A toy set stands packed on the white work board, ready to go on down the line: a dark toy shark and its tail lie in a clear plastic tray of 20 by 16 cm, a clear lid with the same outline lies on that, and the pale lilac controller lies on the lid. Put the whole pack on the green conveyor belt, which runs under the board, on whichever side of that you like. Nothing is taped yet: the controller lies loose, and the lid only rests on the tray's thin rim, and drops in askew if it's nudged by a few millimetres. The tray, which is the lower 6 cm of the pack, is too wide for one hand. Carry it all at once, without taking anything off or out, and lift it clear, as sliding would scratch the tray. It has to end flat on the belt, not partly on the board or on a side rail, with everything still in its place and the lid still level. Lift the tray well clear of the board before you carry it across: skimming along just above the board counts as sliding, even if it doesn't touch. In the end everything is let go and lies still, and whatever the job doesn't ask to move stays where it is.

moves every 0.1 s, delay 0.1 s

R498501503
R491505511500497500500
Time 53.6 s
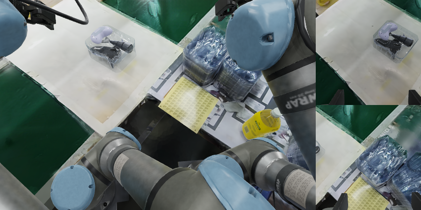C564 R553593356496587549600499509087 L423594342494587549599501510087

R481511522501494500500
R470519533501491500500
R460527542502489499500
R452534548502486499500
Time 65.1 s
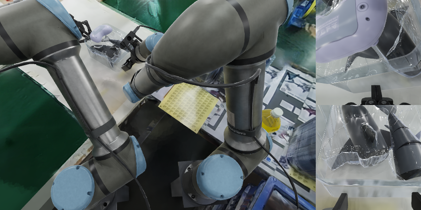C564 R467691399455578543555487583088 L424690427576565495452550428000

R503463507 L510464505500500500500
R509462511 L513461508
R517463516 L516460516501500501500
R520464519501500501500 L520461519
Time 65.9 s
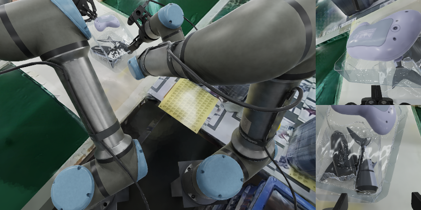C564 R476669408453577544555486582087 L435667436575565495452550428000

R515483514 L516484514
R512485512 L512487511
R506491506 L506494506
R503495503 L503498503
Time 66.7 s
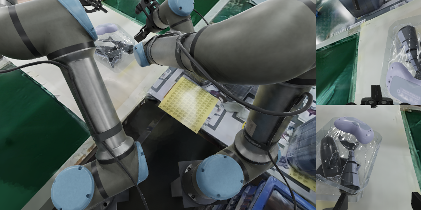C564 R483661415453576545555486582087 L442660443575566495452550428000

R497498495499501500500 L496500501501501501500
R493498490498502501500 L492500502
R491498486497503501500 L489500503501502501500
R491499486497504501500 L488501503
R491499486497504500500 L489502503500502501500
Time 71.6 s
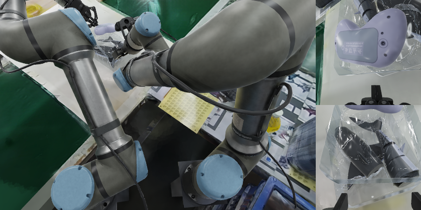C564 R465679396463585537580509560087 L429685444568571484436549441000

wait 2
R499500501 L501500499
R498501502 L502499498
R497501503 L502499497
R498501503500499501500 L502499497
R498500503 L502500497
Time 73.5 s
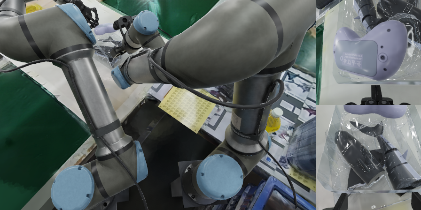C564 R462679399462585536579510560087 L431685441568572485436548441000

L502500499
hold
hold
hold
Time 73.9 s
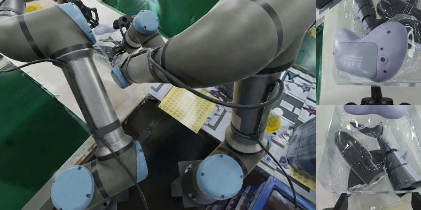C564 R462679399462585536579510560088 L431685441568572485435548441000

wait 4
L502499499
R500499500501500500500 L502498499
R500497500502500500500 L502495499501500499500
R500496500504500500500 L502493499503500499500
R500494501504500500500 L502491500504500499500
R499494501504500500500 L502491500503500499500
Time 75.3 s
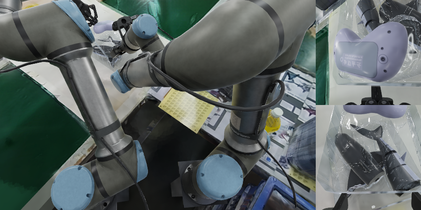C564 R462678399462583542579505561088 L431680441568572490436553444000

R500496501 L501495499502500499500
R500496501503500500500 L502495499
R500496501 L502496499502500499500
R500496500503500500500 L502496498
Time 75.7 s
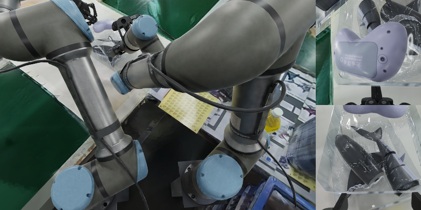C564 R462677399463582544579504561088 L431678441569572492436555446000

R499496500 L501497499
R499495501 L502497499500500500500
R500496501502500500500 L502497499501500500500
R500496501 L502498499
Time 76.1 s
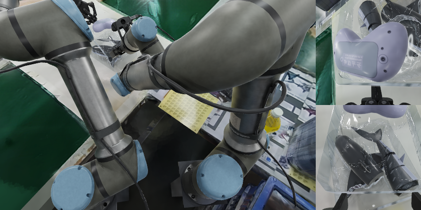C564 R462677399463581545579502561088 L431677441568573494436555447000

R500496501 L502498499
R499496501 L501499499500500499500
R499496501502500500500 L501498499
R499496501 L502497499501500499500
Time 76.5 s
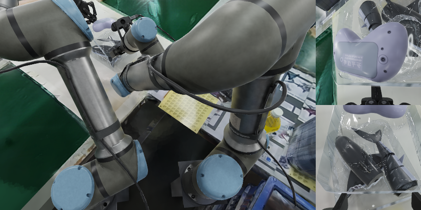C564 R462676399463580546579501561088 L431676441568573494436556447000

R500496501 L502497499
R500496501 L502498499
R500496500502500500500 L502499499500501500500
R500496500 L502498499501501500500
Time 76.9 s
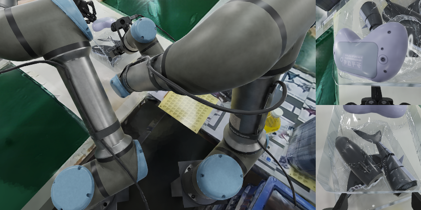C564 R462676399463580547579500561088 L431675441569572496437557448000

R500496501 L502497499
R500497501 L502498499
R500498501 L502500499
R500498501 L502500499
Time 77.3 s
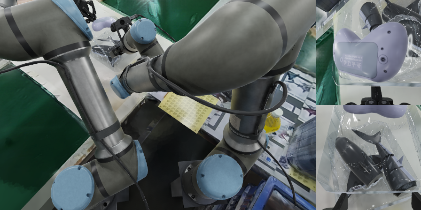C564 R462675399464579548579499561088 L431674441568573496436558449000

R500498501 L502500499
R500498501 L502500499
R500497501 L502500499
R500497501 L502500499
R500498501 L502500499
R500498501 L502501499
R500498501 L502501499
R501498500501498501500 L500501497500498499500
R502498500501496501500 L499501494500496499500
R503498500501493501500 L497500491499493499500
R504499500500493500500 L497500490499493500500
R504499500500493500500 L497500491499493500500
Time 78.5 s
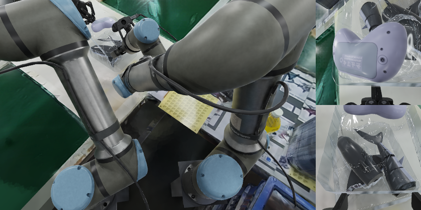C564 R463675399460579547576499565088 L430674439569572500439558446000

R503499500500494500500 L498501492499494500500
R502499500500494501500 L498501492499495499500
R502499500500495501500 L498501492499495499500
R502499500500495500500 L498500493500496500500
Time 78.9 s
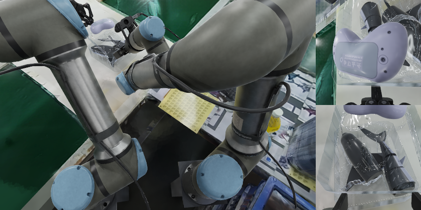C564 R464675399457579543571500571088 L428675436569573505443557441000

R501498501500496500500 L499500495500496500500
R501499501500497500500 L500500495500497500500
R501498501500497501500 L500501496499497499500
R501499501500497500500 L500500495499497500500
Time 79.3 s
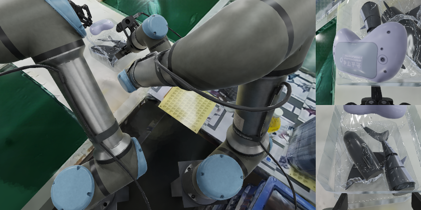C564 R465675399455579541568500574088 L427675435568573508446558439000

R501498501500497500500 L500501496499497499500
R501499500500497500500 L500500495500497500500
L501501496
R500499500500498501500 L501500496500498500500
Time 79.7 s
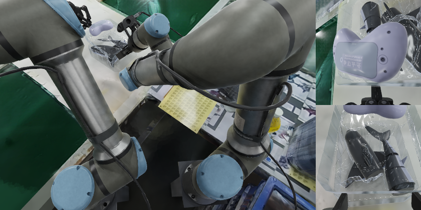C564 R466675399453579539565500576088 L426675433568573511448557437000

R500499501500498500500 L501501497
L501501498
L501501498499499499500
R500499500501499501500 L502501497
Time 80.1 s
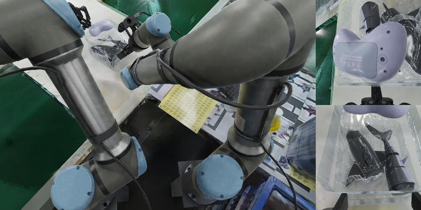C564 R466675399453579538563500578088 L426675432567573512449557436000

L501501497499498499500
R501499501501498501500 L502500497499498500500
L501500497
R501499501500497500500 L501500497500498500500
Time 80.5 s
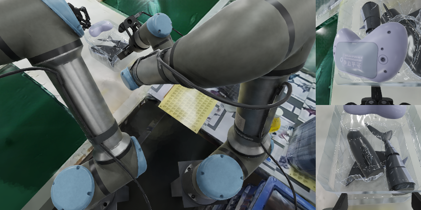C564 R466675399452579538562500579088 L426675431567573513451557434000

L501501496
L501501497500498499500
R500499500500499500500 L501501497
L502501498
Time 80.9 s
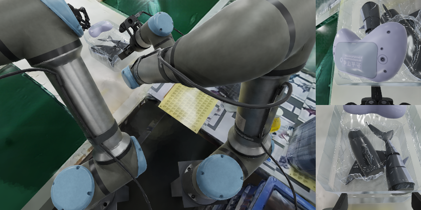C564 R466675399451579537560500580088 L425675431567573515452557434000

L502500499
R499498501
R499498501
R499498501 L502501499
R499498501 L502501499
R499498501 L502501499
R499498501 L502500500
R499498501 L502500500
R500500501 L502502500
R500502500 L502505499
R500503500 L502506499
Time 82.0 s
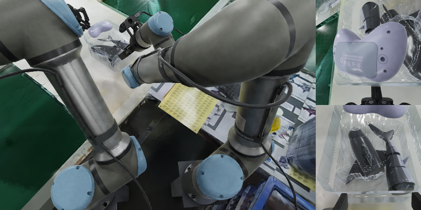C564 R467676399451579536559500580088 L425675430567573515452557433000

R500504500 L503507499
R500503500 L502506499
R500503500 L502506499
R500502500 L502506499
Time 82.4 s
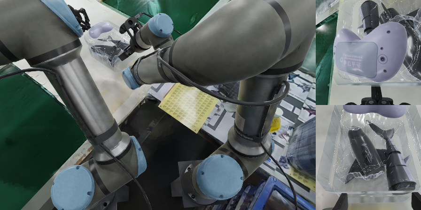C564 R467677399451579536559500580088 L425676430567573515452558434000

R500503500 L502507499
R500502500 L502506499
R500503500 L502506499
R500502500 L502506499
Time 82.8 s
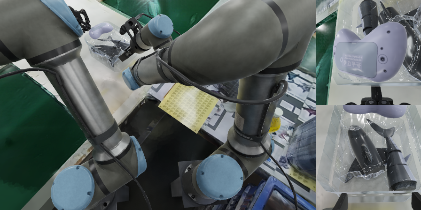C564 R467678399451579536559500580088 L425677430567573515452558434000

R500503500 L502506499
L502506499
R500502501 L502505499
R500502500 L502506499
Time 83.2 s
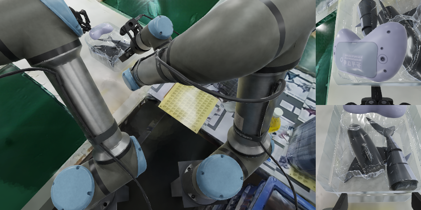C564 R467679399451579536559500580088 L425678430567573515452558434000

R500502500 L502506499
R500501500 L503506499
L502505499
L502504499
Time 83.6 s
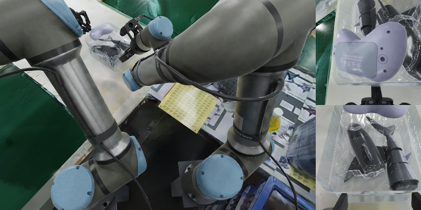C564 R467680399451579536559500580088 L425679430567573515452558434000

L502503499
L502503499
L502503499
L502503499
L502503499
L502503499
R500501501 L502504499
R500502501 L502505500
R500502500 L502505500
R500501500 L502505499
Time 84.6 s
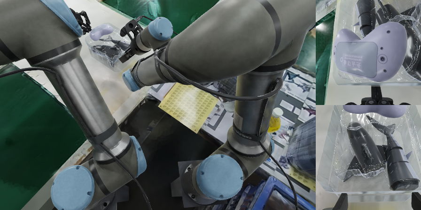C564 R467681399451579536559500580088 L425679430567573515452558434000

R500502500 L502505499
R500502500 L502505499
R500502500 L502505500
R500502500 L502505499
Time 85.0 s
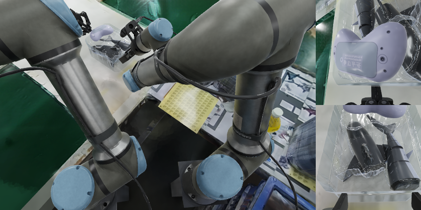C564 R467681399451579536559500580088 L425680430567573515452558434000

R500502500 L502506499
R500502500 L502505499
R500502500 L502505499
R500501500 L502505499
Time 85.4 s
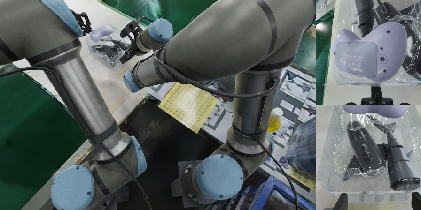C564 R467682399451579536559500580088 L425681430567573515452558434000

L502504499
L502504499
L502504499
L502504499
L502503499
L502503499
L502503499
L502503499
L501502500
R501501499 L501502500
R502501499 L500502500
R502501499 L499502501
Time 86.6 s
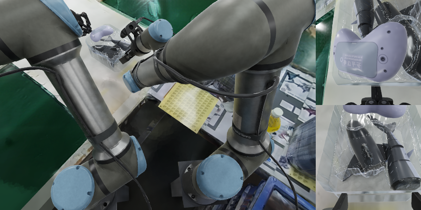C564 R467682399451579536559500580088 L425681430567573515452557433000

R503500498 L498502502
R503500498 L498502502
R503500498 L498503502
R502499499 L499503501
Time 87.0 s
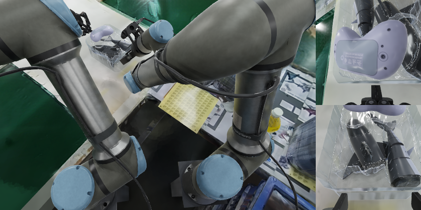C564 R467683398451579536559500580087 L425681431567573515452557433000

R502499499 L498502501
R503498498 L498502501
R503498498 L498502502
R503499498 L498503502
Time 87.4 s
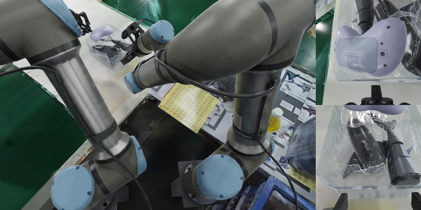C564 R468683398451579536559500580087 L424681431567573515452557433000

R503499499 L498502502
R502499499 L499502501
R502499499 L499502501
L500503500
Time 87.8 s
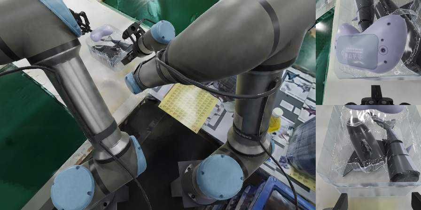C564 R469683397451579536559500580087 L423681432567573515452557433000

L500503500
L500502500
hold
hold
hold
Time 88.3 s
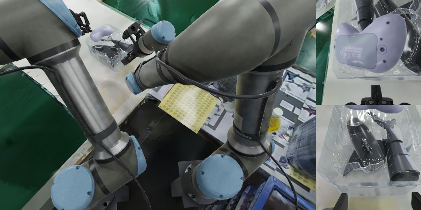C564 R469682397451579536559500580087 L423682432567573514452557433000

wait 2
R499500501 L498495499500499501500
L496491498
R498500501 L495487497
R498501501 L495487496
R498501501 L495488496
R498501501 L496489496
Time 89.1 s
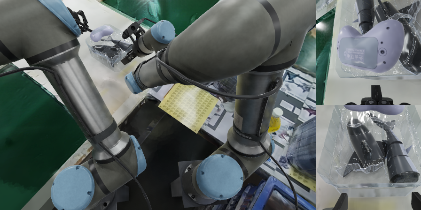C564 R468682398451579537559500580087 L422678431567573515453557433000

R498501501 L497490496
R498501501 L497491496
R498502501 L498493495
R498502501 L499494495
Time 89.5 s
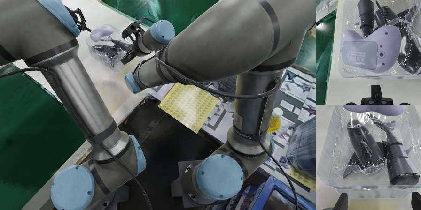C564 R468682398451579537559500580087 L420676429567573515453557433000

R498501501 L500495495
L500495495
L500495496
R499501501 L500495496
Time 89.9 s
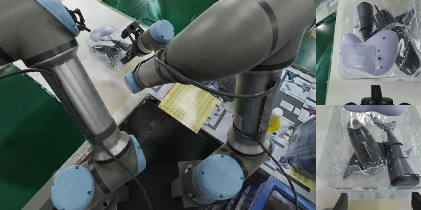C564 R468682398451579536559500580087 L420674428567573515453557433000

L500497497
L501498496
L502498497
R499500500 L502498497
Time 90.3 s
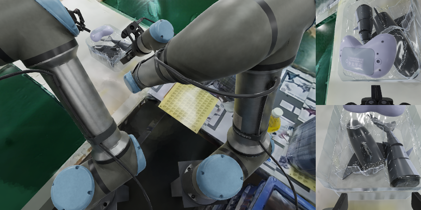C564 R467682398451579536559500580087 L420674426567573515453557433000

L502498498
R499500501 L502498498
L502498498
L502498498
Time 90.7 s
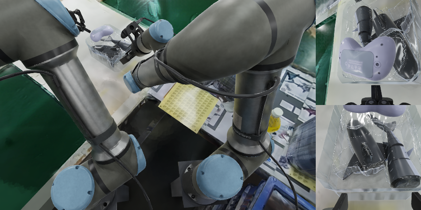C564 R467682398451579536559500580087 L421674426567573515453557433000

L503498498
L503498498
L503498498
L503498498
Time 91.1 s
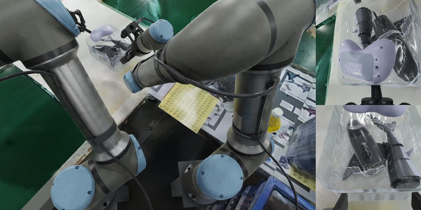C564 R467682398451579536559500580087 L421674425567573515453557433000

L503498499
L502498499
L501498500
L501498500
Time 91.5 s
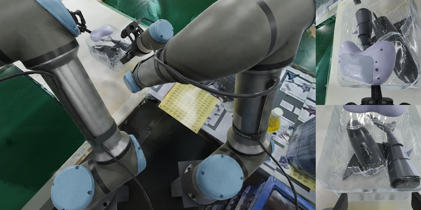C564 R467682398451579536559500580087 L422674424567573515453557433000

L501498500
L501498500
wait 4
L501500499
L502500499
L502500498
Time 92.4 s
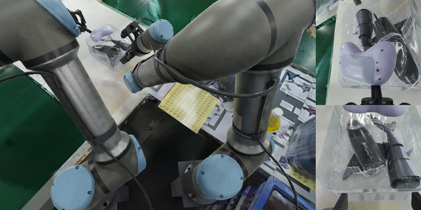C564 R467682398451579536559500580087 L423673424567573515453557433000

L502500499
L502500498
hold
hold
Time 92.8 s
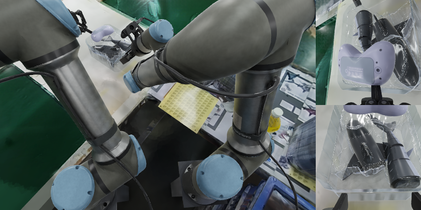C564 R467682398451579536559500580087 L423673424567573515453557433000

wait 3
L501500500
L502500499
L502500498
L501500499
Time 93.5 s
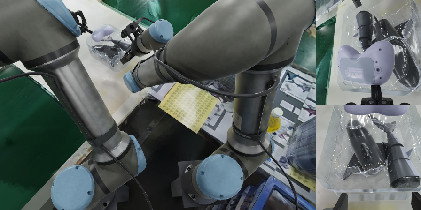C564 R467682398451579536559500580087 L424673423567573515453557433000

L501500499
L502500499
L502500499
hold
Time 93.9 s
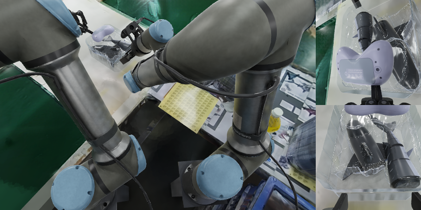C564 R467682398451579536559500580087 L424673423567573515453557433000

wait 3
R501500499 L495500504
R503500498 L491499507
R503500497 L490500508
R503499497 L490502507
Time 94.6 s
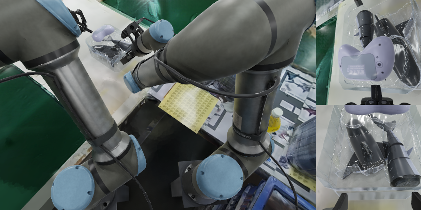C564 R468683398451579536559500580087 L423673425567573515453557433000

R503499497 L489502509
R503499498 L489502508
R503502498 L494507506499501499500
R502505498 L497513504497502498500
